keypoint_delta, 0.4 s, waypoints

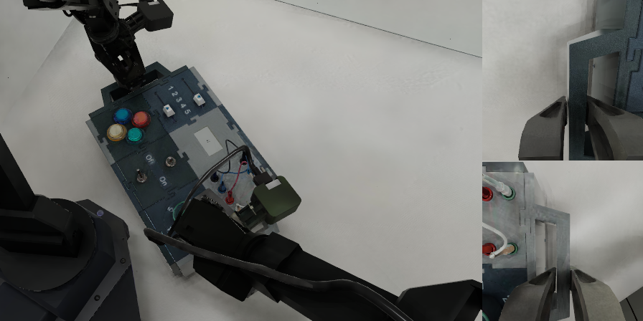R -3 671 170, 19 98 11, 55 -1 -84, 14. L -205 671 492, 8 100 3, 53 -1 -85, 14. Camera 752, 0 90 44, 100 0 0

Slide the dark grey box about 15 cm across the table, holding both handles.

R498498504489499513502500491 L500501506506500492492499515
